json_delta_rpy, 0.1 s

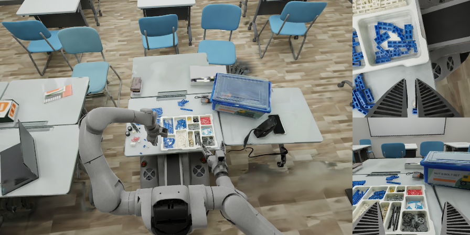R 362 -249 158, 93 2 -37, 2 -100 -3, 119. L 435 108 50, -1 1 -100, -98 20 1, 16. Camera -129 -33 1271, 53 -1 -85, -5 -100 -3

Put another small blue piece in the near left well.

{"left": {"position": {"x": -5.3, "y": 13.1, "z": -1.5}, "rotation": {"roll": 0.1, "pitch": 0.1, "yaw": -0.8}, "grip": 0.15}}
